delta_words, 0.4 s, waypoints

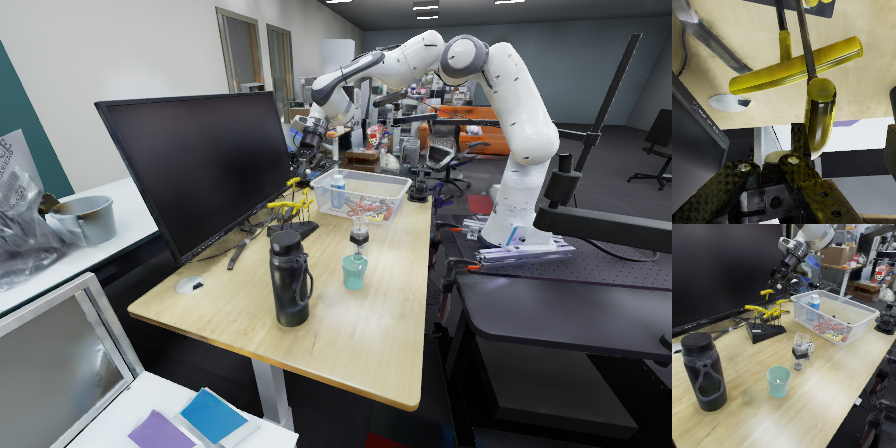R -133 298 920, -30 70 -64, 89 -3 -45, 43. Camera 531, 0 47 88, 100 0 0

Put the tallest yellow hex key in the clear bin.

R left 19 down 14 near 7 tipnear 2 tipleft 3 close 1
